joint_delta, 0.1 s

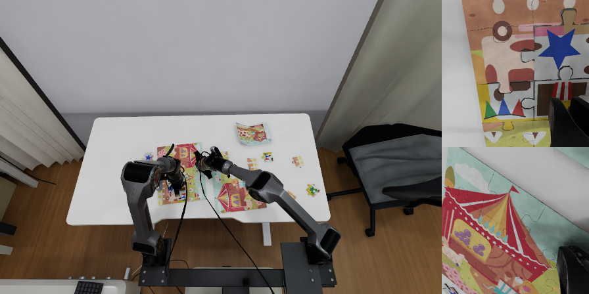R joints 50 156 -126 -3 34 108, 395 163 16, 31 36 -88, -75 -47 -46, 0. L joints -11 114 -49 5 28 -111, 291 251 34, 0 0 -100, 100 9 0, 10. Camera -142 33 1144, 50 2 -87, -1 -100 -2

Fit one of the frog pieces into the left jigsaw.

R502506512497482505500 L566472510491513684543
